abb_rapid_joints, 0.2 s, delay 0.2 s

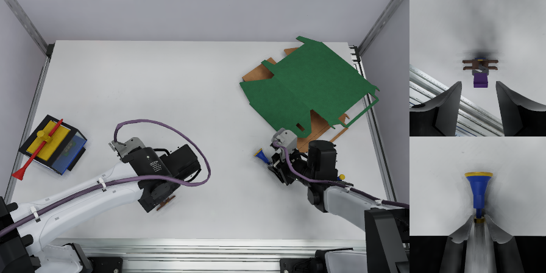R joints 5 85 22 18 -30 -27, 293 -212 20, 56 55 -62, 70 -71 0, 14. L joints -53 90 67 -68 -23 -93, 184 112 99, 28 25 -93, 65 -76 -1, 42. Camera 1 -7 860, 42 0 -91, 1 -100 0
T_ROB_R: MoveAbsJ [4.8,85.4,22.1,18.0,-30.4,-27.4], vmax, fine, tool0;
T_ROB_R: g_MoveTo 14.4;
T_ROB_L: MoveAbsJ [-53.2,90.3,66.6,-67.9,-23.1,-93.3], vmax, fine, tool0;
T_ROB_L: g_MoveTo 42.1;

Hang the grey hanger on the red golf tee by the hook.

T_ROB_R: g_MoveTo 0.0;
T_ROB_L: MoveAbsJ [-52.9,91.5,64.2,-64.0,-22.3,-93.3], vmax, fine, tool0;
